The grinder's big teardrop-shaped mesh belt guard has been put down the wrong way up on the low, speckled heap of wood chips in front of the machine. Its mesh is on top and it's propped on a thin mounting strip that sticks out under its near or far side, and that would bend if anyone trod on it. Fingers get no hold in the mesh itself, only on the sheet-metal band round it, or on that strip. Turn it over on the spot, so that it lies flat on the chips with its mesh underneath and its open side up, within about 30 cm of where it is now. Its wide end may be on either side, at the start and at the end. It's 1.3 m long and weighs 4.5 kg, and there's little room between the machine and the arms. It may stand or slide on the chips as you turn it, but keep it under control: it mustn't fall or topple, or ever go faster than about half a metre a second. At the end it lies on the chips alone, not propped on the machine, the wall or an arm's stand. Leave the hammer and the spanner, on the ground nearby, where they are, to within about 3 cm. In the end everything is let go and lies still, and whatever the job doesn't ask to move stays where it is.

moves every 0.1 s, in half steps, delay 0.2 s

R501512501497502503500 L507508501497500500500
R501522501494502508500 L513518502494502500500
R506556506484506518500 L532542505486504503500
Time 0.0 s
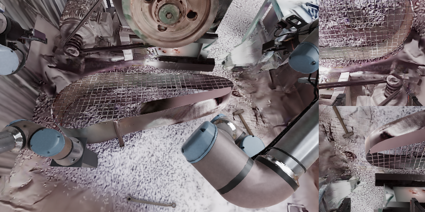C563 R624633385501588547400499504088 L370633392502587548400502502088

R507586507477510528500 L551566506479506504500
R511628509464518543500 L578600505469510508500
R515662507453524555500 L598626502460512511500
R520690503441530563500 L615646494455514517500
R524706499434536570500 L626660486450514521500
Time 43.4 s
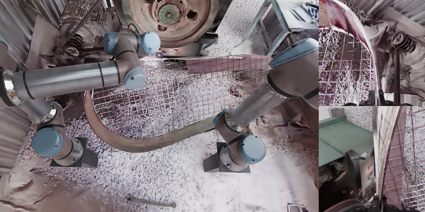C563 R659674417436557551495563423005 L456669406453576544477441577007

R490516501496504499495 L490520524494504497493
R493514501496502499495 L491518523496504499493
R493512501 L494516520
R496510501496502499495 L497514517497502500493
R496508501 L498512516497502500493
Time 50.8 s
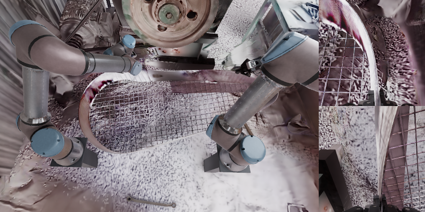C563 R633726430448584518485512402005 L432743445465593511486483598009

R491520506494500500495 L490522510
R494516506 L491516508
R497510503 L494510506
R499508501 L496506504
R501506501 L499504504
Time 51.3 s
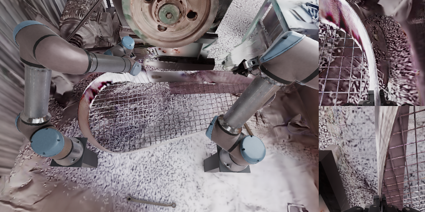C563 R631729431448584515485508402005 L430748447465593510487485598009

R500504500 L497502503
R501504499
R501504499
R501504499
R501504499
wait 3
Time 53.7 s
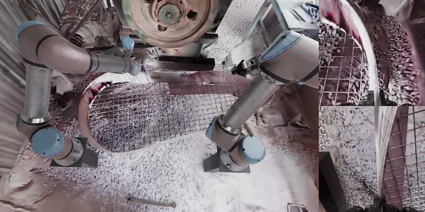C563 R630732432449585514484506401005 L429750447465593509486486598009

R496504504 L494506506500500500491
R496504504497500500495 L493506507
R496504504 L493508507
R496504504 L493508507
R497504503 L494506506
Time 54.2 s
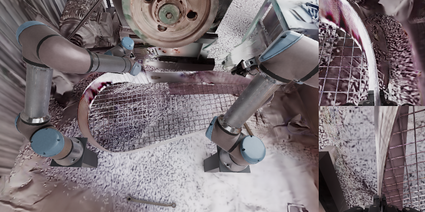C563 R630732432449585513484505401005 L429751448465593509486486598009

R497504503 L494506506
R497504503 L494506506499500501491
R497504503 L494506506
R497504503 L494506506
R496504504499500499495 L493506504
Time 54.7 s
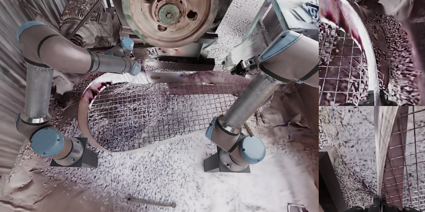C563 R630733432449585512484504401005 L429752449465593508486486598009

R496504504 L493508504
R496504504 L493508504
R496506504 L493508504
R497504503 L493506504
R496504501497500500495 L493508504
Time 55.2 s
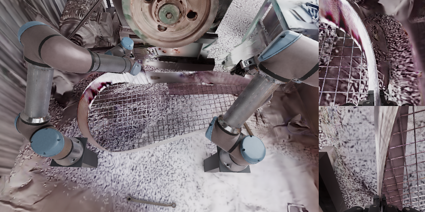C563 R629734433449585511484504401005 L428752449465593508487487598009

R494504503 L493508504
R494504503 L493508504
R494504503 L493508504497500500491
R494504503 L493508504
R494506503 L493510504
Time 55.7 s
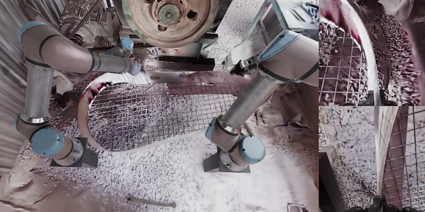C563 R629734433449585511484503401005 L428753449465593508487487598010

R494506503 L493510504
R494506503497502500495 L493510504
R496506501 L493508501
R496506501 L493508501
R496506501 L493508501
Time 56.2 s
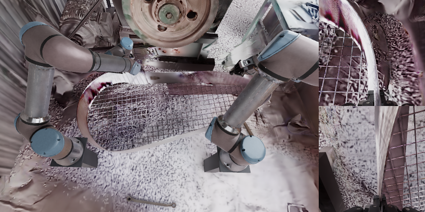C563 R628735434449585510484503401005 L427754450466594507487488598010

R494506500 L491508503
R494506500 L491508503
R494506500 L491508503
R494508500497500500495 L491510503
R494508500 L493510504
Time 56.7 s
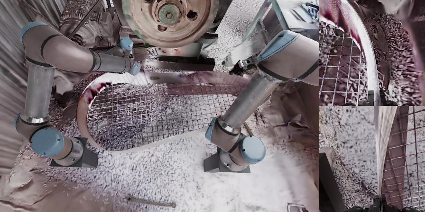C563 R628735434449586510483502401005 L427755450466594507487488598010

R494508500 L493510504
R494506500 L493508504
R494506500 L491508503
R494506500 L491508503
R496508501 L491508503
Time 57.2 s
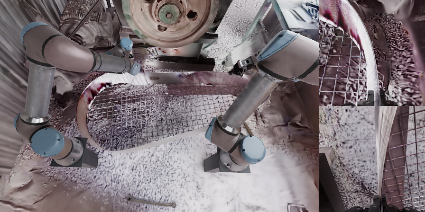C563 R627736435449586509483501401005 L426756451466594507487488598010

R496508501497500500495 L491508503
R494508503 L491510503499500501490
R493508501 L493510504
R494508500 L491510506
R494508500 L493510504
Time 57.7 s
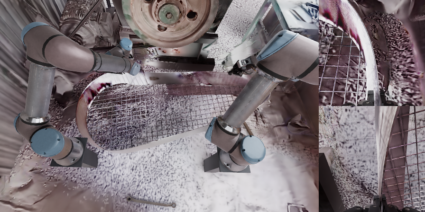C563 R627737435449586509483500401005 L426757451466594507487488598010

R494506500 L491508503
R494506500497500500495 L491508503
R494506500 L491508503
R494506500 L491508503
R494506500 L491508503
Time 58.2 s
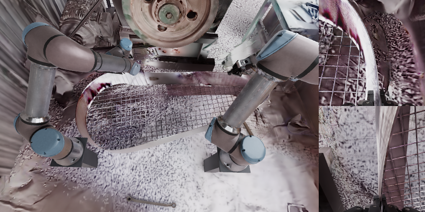C563 R626738435449586508483500401005 L425758452466594507487488598010

R494508500497500500495 L491508503499500501490
R494508500 L493508504
R494508500 L493508504
R496508501497500500495 L491508503
R494506503 L491508503
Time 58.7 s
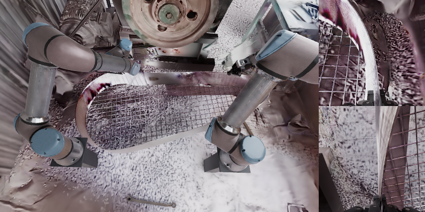C563 R626738436449586507483499401005 L425759452465594506487488598010

R494506503 L491510503
R493506501497500500495 L490510504
R493508501 L491510506497500500490
R494508500 L491510506
R494508500497500500495 L491508506
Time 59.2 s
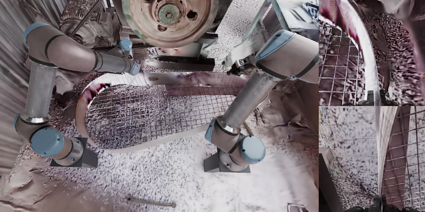C563 R625739436449586507483498401005 L424760452465594506487489599010

R494508500 L491508503
R494506500 L491508503
R494506500497500500495 L491508503
R494506500 L491508503
R493506501496500501495 L491508503
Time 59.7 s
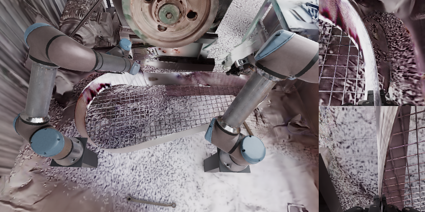C563 R625740437450586506483497401005 L424761453466594505487490599010

R493508501 L491508503
R493508501 L491508503
R493508501 L491510506
R494508500497500500495 L491510506
R494506500 L493508504
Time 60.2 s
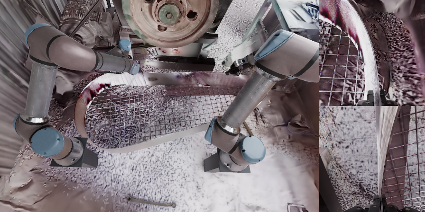C563 R624741437449586505483496401005 L423762453466594505487490599011

R494506500 L493508504
R494506500496500499495 L491506503499500501490
R494506500 L490508504
R493506501 L490508504
R493506501 L490508504
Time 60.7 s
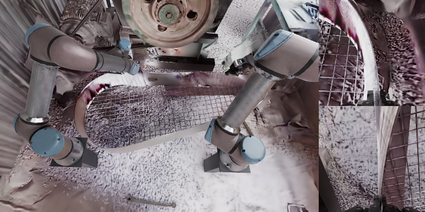C563 R624741438449586504483495402005 L423763454466594505487490599011

R494506503 L491508503
R494506503 L493508504
R496506501 L493506504
R497504500 L494506503
L494504503
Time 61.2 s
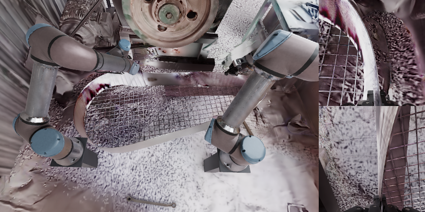C563 R623742438450586503483494402005 L422764454466594504487491599011

L496502501
L496502501
L496502501
L496502501
L496502501
L496502501
L496506501
L496510501
R499500499499500501514 L497512500499500501514
R499500499499500501511 L497514500499500501505
R499500499499500501532 L497512500499500501526
R499500499499500501532 L497510500499500501526
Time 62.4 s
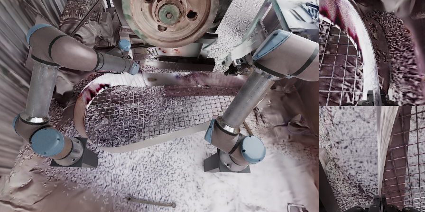C563 R623742438450586503483494402005 L422764455466594505487491599011

R501498501500500500521 L499508499499500501522
R501498501500500500520 L499508496499500501517
R500498503500500500506 L501506496499500501510
L500504497
L500504497
